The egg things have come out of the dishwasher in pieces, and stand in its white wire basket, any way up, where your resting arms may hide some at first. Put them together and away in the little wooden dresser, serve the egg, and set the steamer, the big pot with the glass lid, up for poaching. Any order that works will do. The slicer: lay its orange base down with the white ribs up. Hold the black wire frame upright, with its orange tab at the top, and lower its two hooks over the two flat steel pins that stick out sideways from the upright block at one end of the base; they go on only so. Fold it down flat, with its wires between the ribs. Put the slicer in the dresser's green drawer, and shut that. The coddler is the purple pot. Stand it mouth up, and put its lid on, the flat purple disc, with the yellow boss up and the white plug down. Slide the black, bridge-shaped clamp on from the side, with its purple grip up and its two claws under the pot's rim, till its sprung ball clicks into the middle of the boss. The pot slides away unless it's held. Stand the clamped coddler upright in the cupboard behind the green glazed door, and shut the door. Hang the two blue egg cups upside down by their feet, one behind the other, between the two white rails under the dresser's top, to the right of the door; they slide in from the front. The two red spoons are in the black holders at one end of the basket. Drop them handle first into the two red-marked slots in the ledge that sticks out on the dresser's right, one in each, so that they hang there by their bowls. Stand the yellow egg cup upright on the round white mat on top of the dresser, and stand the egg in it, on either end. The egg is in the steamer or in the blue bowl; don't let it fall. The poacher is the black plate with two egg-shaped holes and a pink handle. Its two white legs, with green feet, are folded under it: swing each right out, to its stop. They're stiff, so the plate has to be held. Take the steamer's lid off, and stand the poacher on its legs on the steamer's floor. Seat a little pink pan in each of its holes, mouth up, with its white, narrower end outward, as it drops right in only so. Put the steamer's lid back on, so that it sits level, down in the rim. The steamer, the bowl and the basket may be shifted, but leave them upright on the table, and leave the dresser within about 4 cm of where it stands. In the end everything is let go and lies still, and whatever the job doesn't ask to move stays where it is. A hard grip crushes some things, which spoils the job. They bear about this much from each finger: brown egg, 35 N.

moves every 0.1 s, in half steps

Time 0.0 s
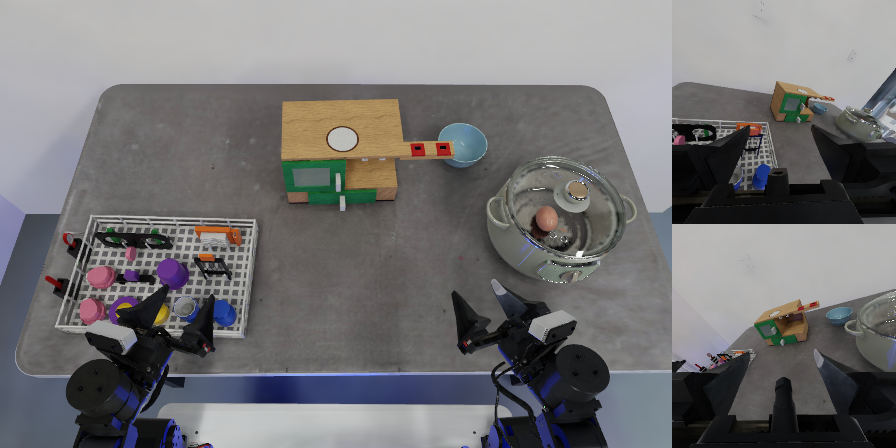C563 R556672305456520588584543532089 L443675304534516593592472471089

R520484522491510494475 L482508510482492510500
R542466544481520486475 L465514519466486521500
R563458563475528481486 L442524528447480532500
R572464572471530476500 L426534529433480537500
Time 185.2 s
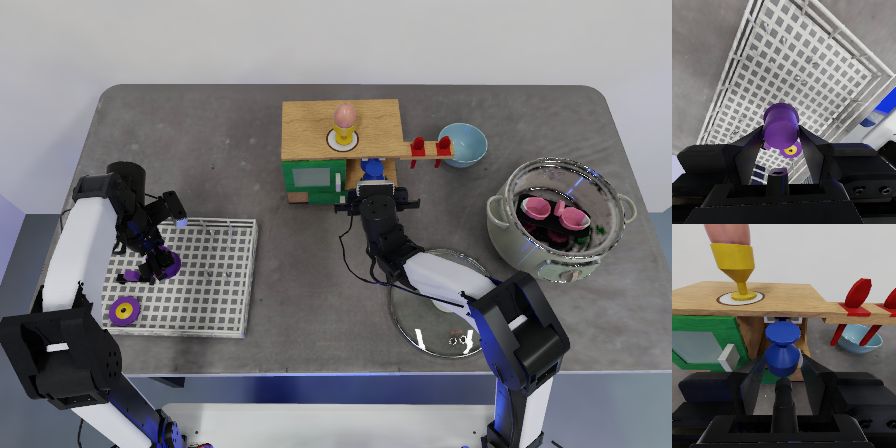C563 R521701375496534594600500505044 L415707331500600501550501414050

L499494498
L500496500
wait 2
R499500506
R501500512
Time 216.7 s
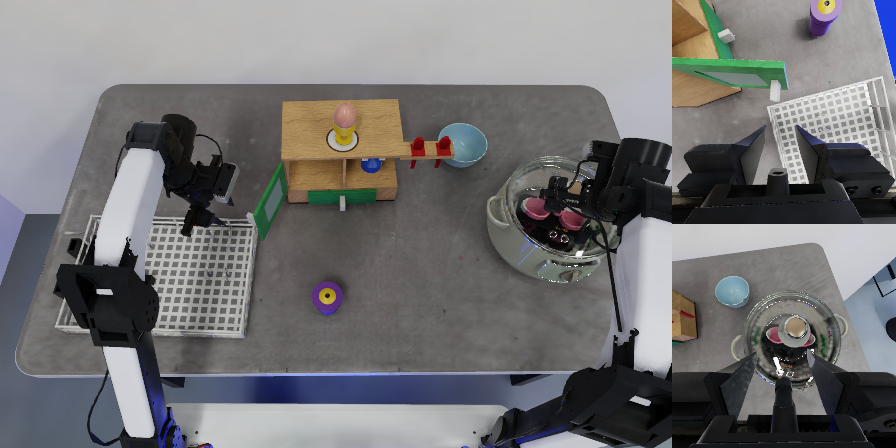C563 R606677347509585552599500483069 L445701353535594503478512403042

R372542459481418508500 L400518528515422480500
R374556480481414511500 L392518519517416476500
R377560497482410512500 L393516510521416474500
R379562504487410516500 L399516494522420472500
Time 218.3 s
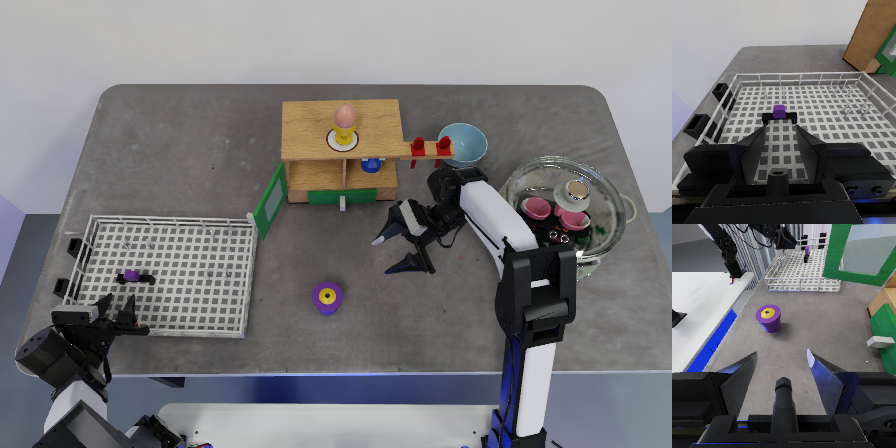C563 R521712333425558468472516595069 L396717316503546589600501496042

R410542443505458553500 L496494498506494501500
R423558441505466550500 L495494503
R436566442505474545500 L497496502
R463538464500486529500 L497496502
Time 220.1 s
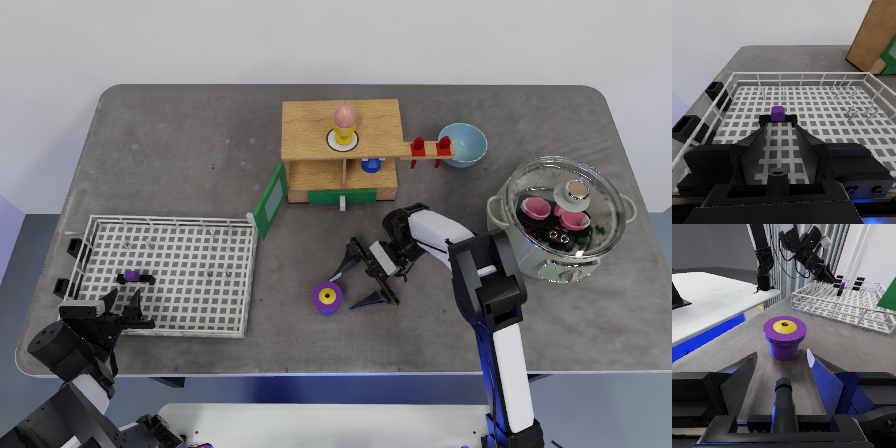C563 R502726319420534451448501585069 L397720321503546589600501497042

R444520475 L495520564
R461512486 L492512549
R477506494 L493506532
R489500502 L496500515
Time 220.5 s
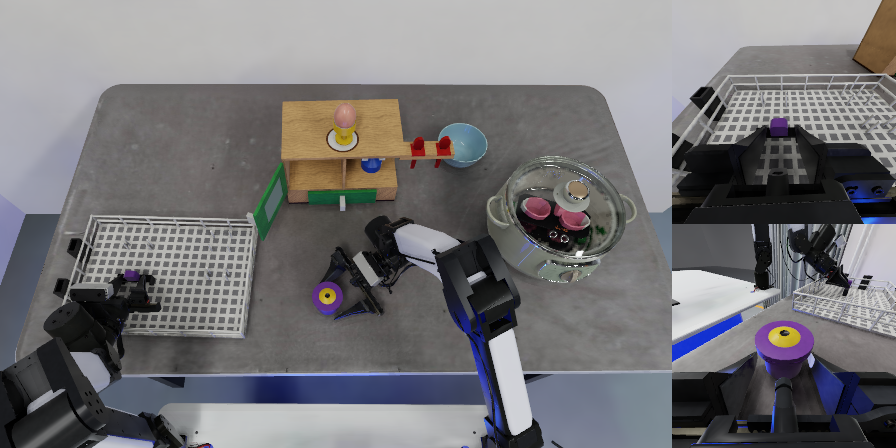C563 R496729315420535451448501585069 L396723329501545589600502498042

R494498502 L499500506
R498498501501502502460
R498498501501502502460
R498496501501500502460
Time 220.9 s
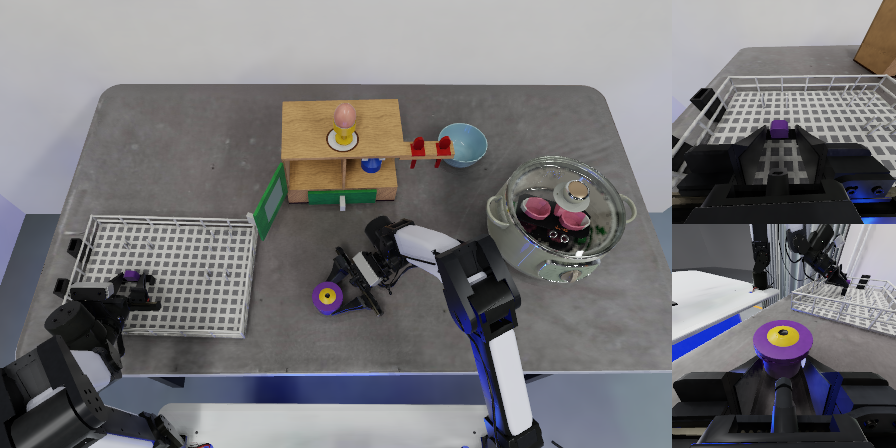C563 R496729315419534452449501586050 L396723330501545589600502498042

R498496501503500501460
R498498501503500501460
R498498501501500502460
L500500500501500497460
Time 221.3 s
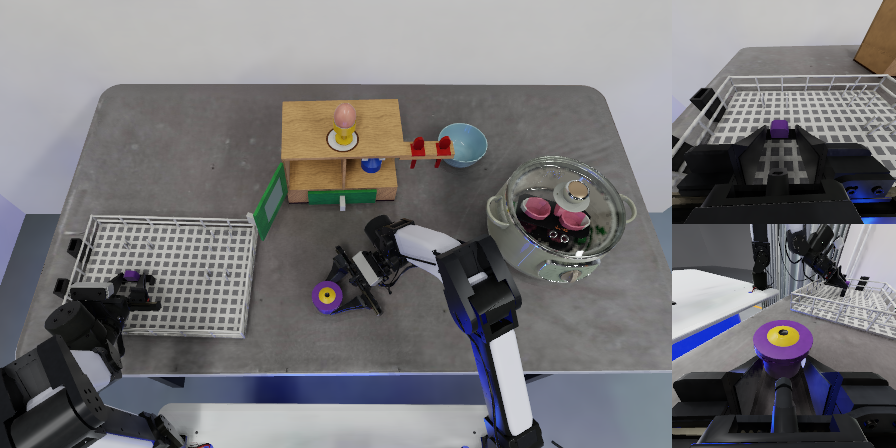C563 R495729316419534452449500586050 L396723330501545589600502498035

L500500500501500497460
L500500500500500500473
L500498500500500500478
L500498500500500500478
L500500500500500500478
L500480500
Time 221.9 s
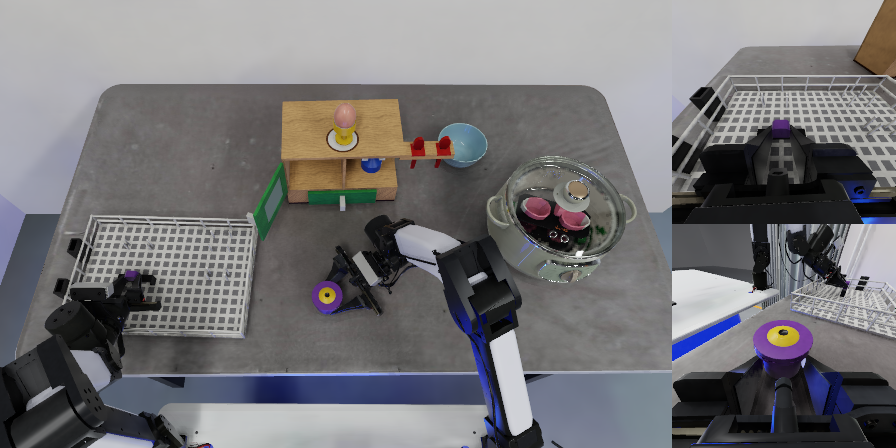C563 R495729316419534452449500586050 L396723330501545589600501498024

L500458500
L500424500
L503406498
L553426507496516498490
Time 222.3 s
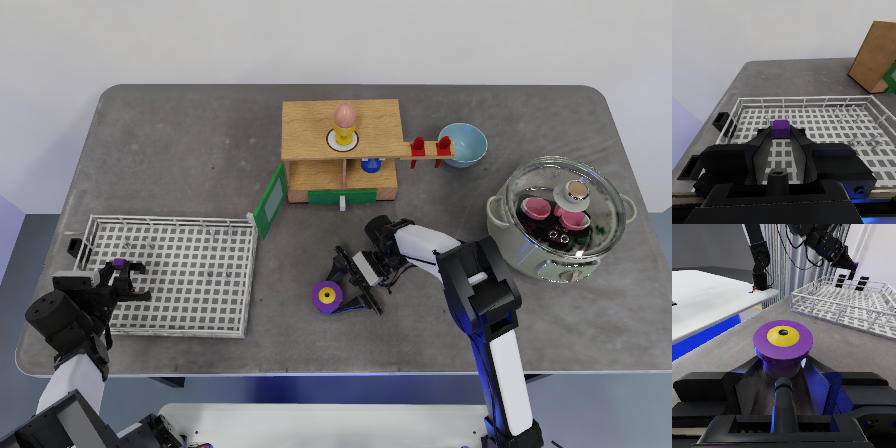C563 R495728316419534452449500586050 L397707331501543590600503497024

L601458516495532496490
L636480513493542497490
L643476511497544499490
L646480497498544501490
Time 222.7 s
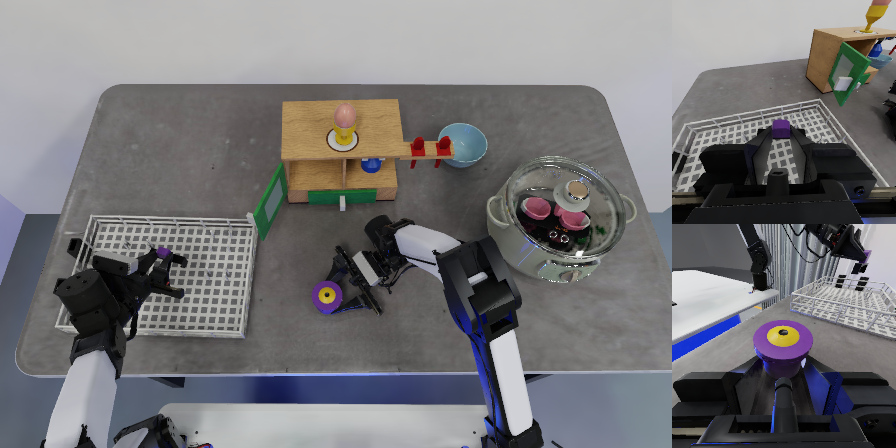C563 R495728316419534452449500586050 L423702333527545585595501469024

L643484486500544500490
L640496474500544500490
L639506465500544500490
L634520451498544501490
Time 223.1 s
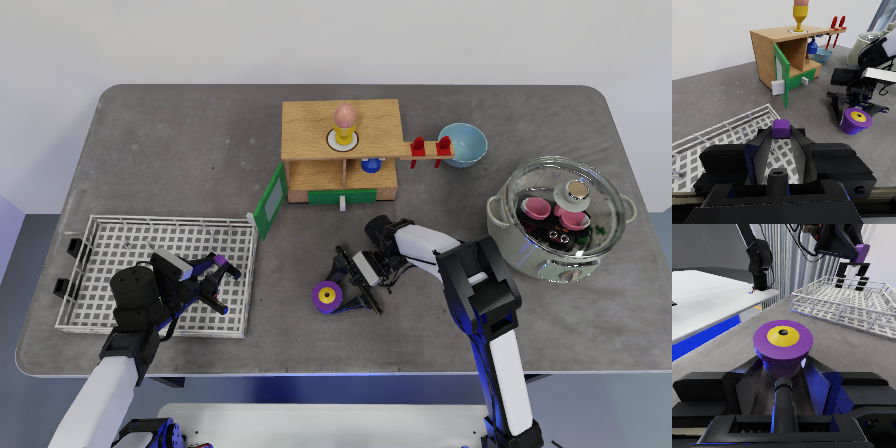C563 R495728316419534452449500586050 L451702327552545572581501441024

L630526445500544500490
L620530432503544501490
L618532424504544499490
L592524429504538499490
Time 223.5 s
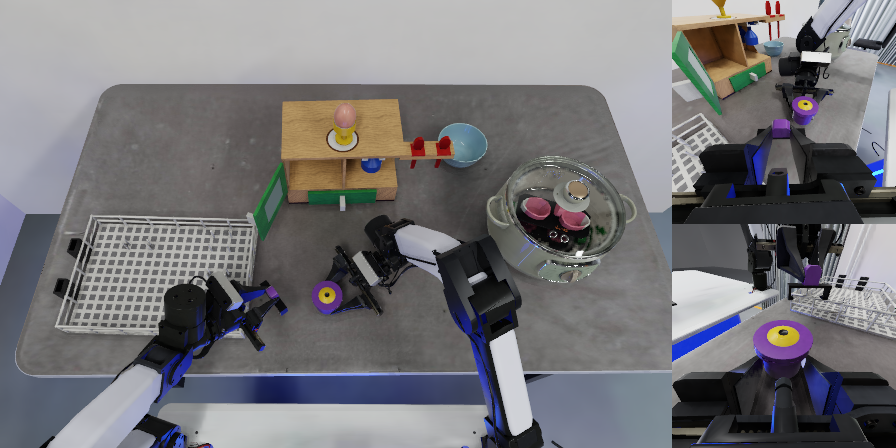C563 R495728316419534452449500586050 L475710313571546553559500420024

L570516440505530497490
L537504469505516497490
L514498493504504499490
L502492503
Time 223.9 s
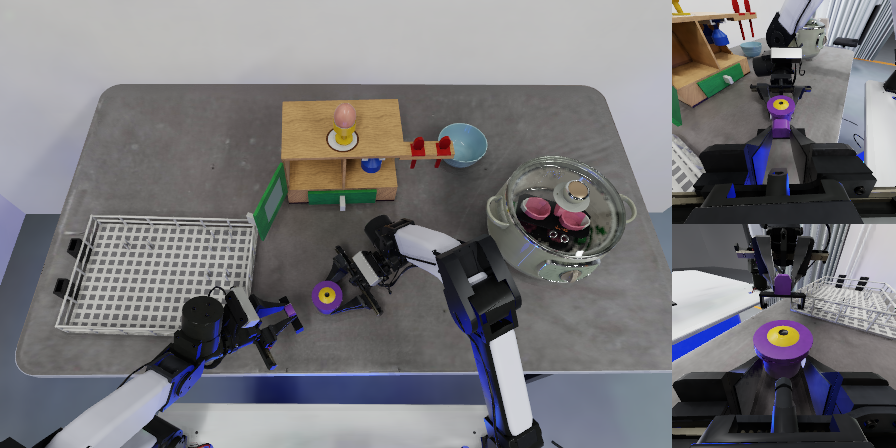C563 R495728316419534452449500586050 L481711307577545546551501414024

L501494504
L502494503
L501496502
hold
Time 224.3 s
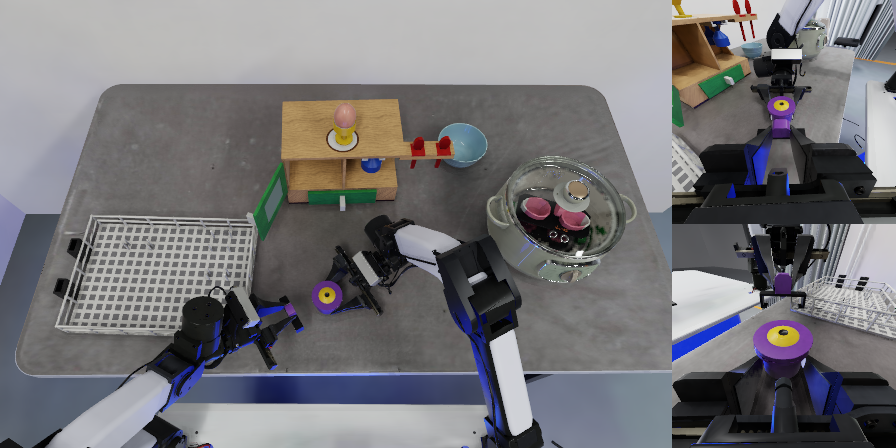C563 R495728316419534452449500586050 L481711307576545546551502414024

hold
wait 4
L513506508
L527512515
L539514524
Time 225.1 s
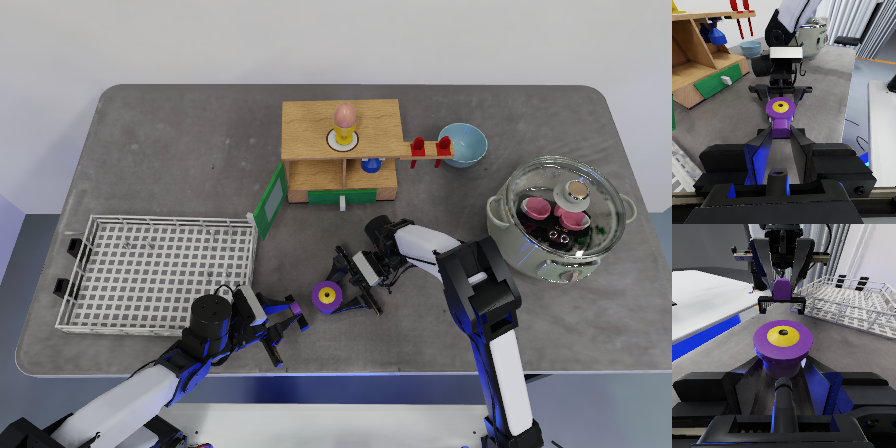C563 R495728316419534452449500586050 L485713308576546546551501414024

L544514528
L536506524
L525500519
L516498513
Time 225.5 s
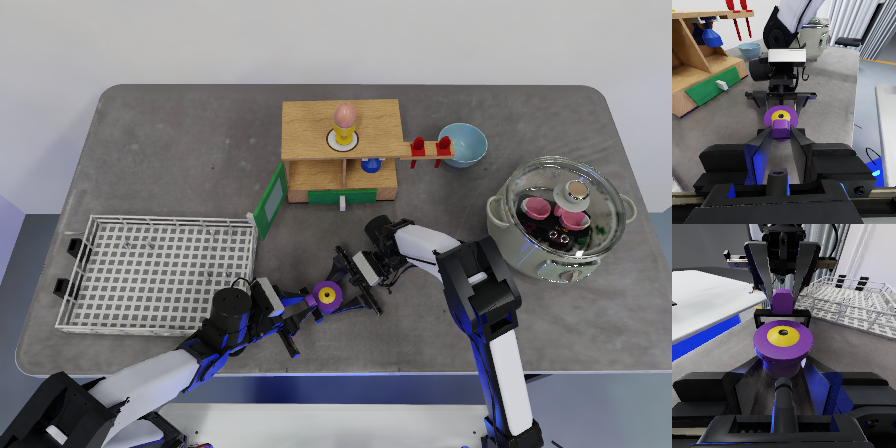C563 R495728316419534452449500586050 L491714312576545546551502414024

L511502509
L506502505
hold
hold
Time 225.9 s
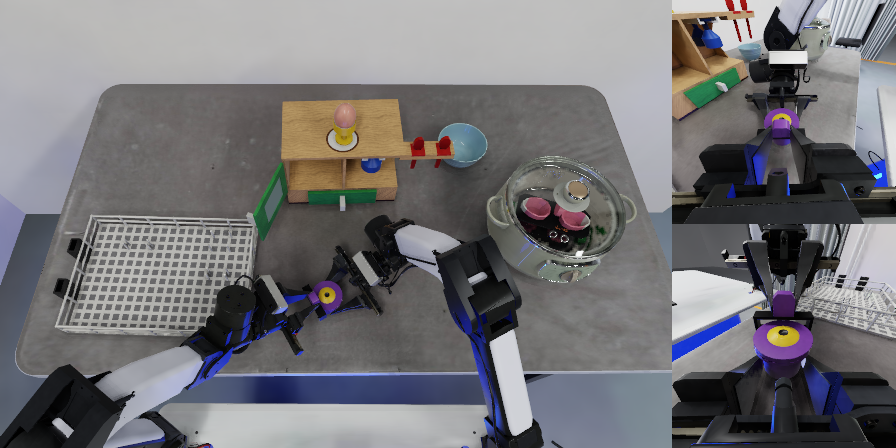C563 R495728316419534452449500586050 L492714313576545547551502414024

hold
hold
hold
L506502501
L509502503
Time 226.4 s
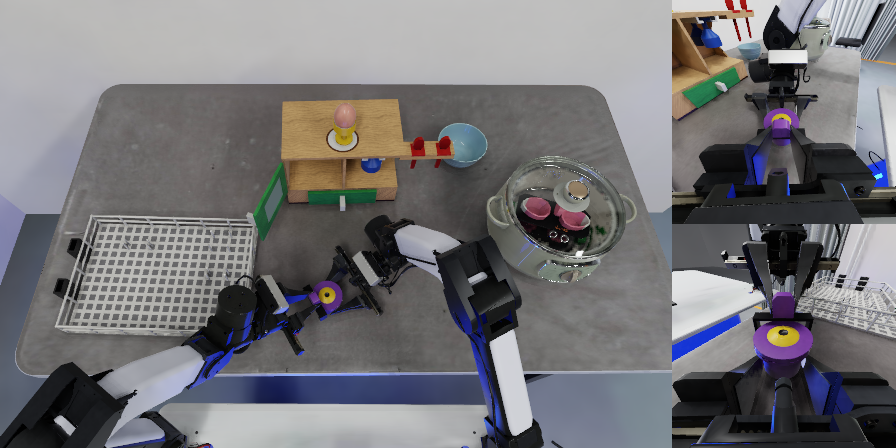C563 R495728316419534452449500586050 L493714313576545547551502414024

L512500506
L513500508
L510500508
L510498508
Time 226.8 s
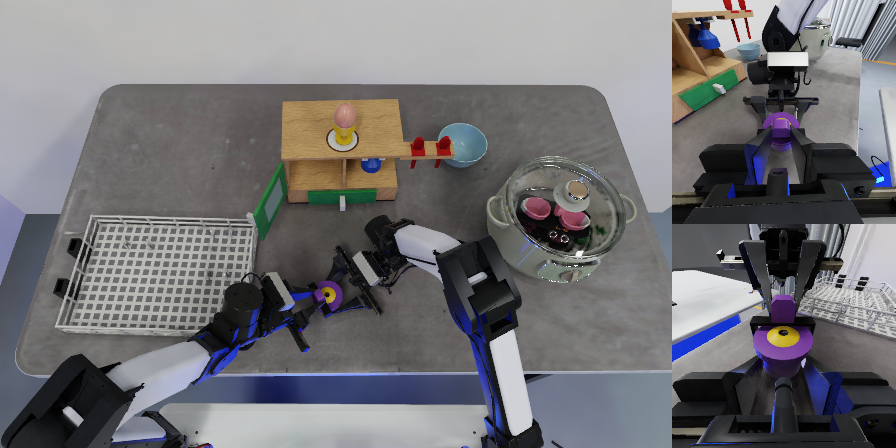C563 R495728316419534452449500586050 L495714315576545547551502414024

L513498508
L512500506
L512498506
L513498508
